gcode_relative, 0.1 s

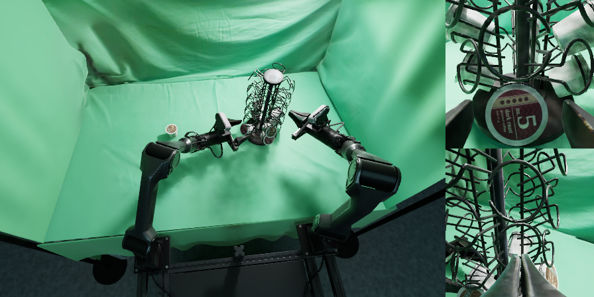R 392 -243 206, 77 62 -15, 62 -78 -1, 0. L 433 -72 65, 33 -93 -15, -94 -33 0, 74. Camera -163 46 991, 48 -3 -87, -8 -100 -1

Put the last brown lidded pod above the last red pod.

T2 G91 G1 X-1.5 Y7.9 Z2.2 A0.3 B0.6 C0.8 S73.5
